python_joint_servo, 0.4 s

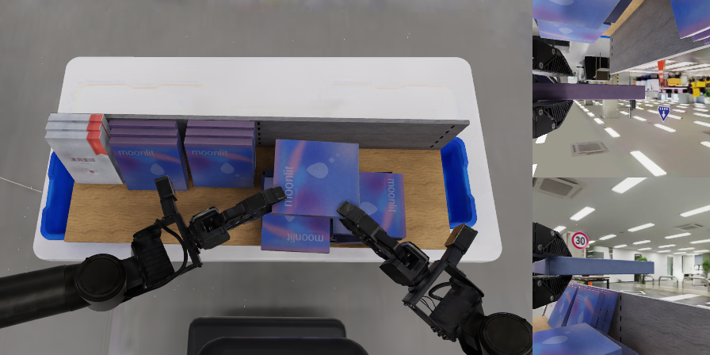R joints -27 -92 83 -142 -138 -17 38, 322 -134 309, 68 73 0, 0 0 -100, 19. L joints -50 69 -93 -134 139 -11 -18, 349 -11 305, 46 -89 -2, 1 -1 100, 27. Camera 165 3 1002, 30 1 -95, 2 -100 0
right.servo_j([-0.463, -1.601, 1.456, -2.471, -2.406, -0.302, 0.664])
right.gripper.move(0.019)
left.servo_j([-0.872, 1.199, -1.621, -2.346, 2.421, -0.191, -0.320])
left.gripper.move(0.027)

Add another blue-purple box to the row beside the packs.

right.servo_j([-0.462, -1.603, 1.458, -2.474, -2.406, -0.306, 0.661])
right.gripper.move(0.038)
left.servo_j([-0.873, 1.196, -1.620, -2.343, 2.422, -0.190, -0.326])
left.gripper.move(0.000)
